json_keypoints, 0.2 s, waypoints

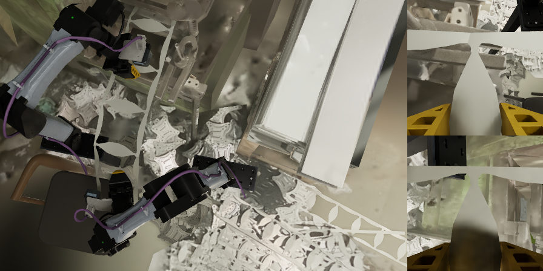R -84 58 822, 77 41 -48, 53 -1 85, 35. L 222 45 947, -10 -58 -81, -100 6 8, 36. Camera -109 -204 1969, 17 3 -98, 20 -98 0
{"right": {"points": [-177.2, 8.5, 880.1, -99.0, 57.7, 798.8, -69.6, 57.4, 845.7]}, "left": {"points": [234.0, 115.2, 1043.5, 194.5, 47.1, 948.8, 249.8, 43.9, 944.3]}}

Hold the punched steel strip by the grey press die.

{"right": {"points": [-173.2, 1.6, 871.8, -79.6, 53.5, 816.6, -71.2, 53.9, 834.8]}, "left": {"points": [235.5, 115.6, 1043.1, 215.0, 46.7, 946.5, 234.9, 45.9, 944.9]}}
